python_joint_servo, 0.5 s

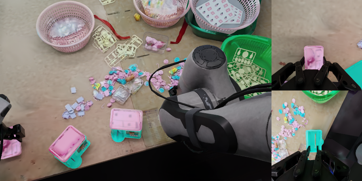R joints -9 -18 25 -167 15 150 68, 330 -235 108, 1 0 -100, -92 -39 -1, 28. L joints 19 11 -12 -152 10 163 -4, 420 341 28, 1 1 -100, 0 -100 -1, 72. Camera 67 -2 955, 41 -12 -90, -27 -96 0
right.servo_j([-0.158, -0.313, 0.433, -2.919, 0.267, 2.625, 1.179])
right.gripper.move(0.028)
left.servo_j([0.325, 0.193, -0.213, -2.653, 0.182, 2.844, -0.067])
left.gripper.move(0.072)

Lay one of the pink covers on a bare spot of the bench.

left.servo_j([0.326, 0.238, -0.211, -2.614, 0.189, 2.839, -0.068])
left.gripper.move(0.032)
